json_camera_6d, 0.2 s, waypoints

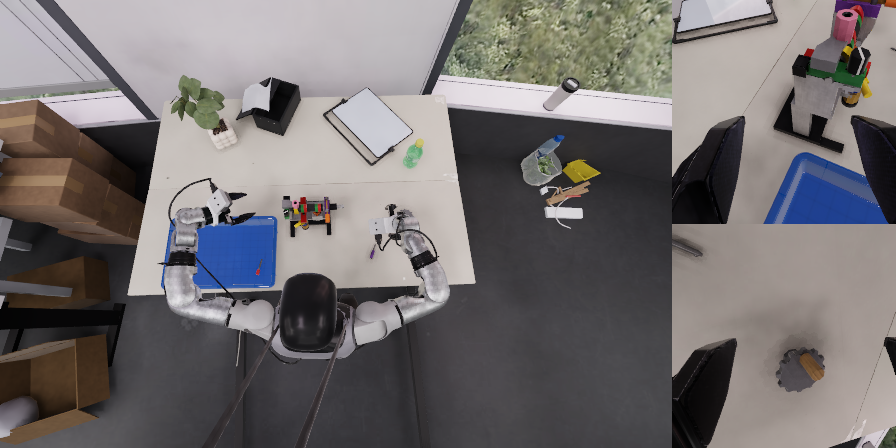R 180 -9 992, -11 -7 99, -13 -99 -8, 82. L -260 -56 864, 74 -27 61, 47 86 -19, 59. Camera 1053, 1 -30 -95
{"right": {"position": [0.180, -0.009, 0.992], "rotation": [-0.985, 0.141, -0.095, -0.134, -0.987, -0.084], "gripper": 0.082}, "left": {"position": [-0.260, -0.056, 0.864], "rotation": [0.474, -0.436, -0.765, 0.475, 0.858, -0.195], "gripper": 0.059}}

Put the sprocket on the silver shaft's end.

{"right": {"position": [0.204, -0.012, 1.014], "rotation": [-0.922, 0.319, 0.219, -0.326, -0.945, 0.007], "gripper": 0.084}, "left": {"position": [-0.261, -0.035, 0.863], "rotation": [0.297, -0.383, -0.875, 0.539, 0.823, -0.177], "gripper": 0.060}}
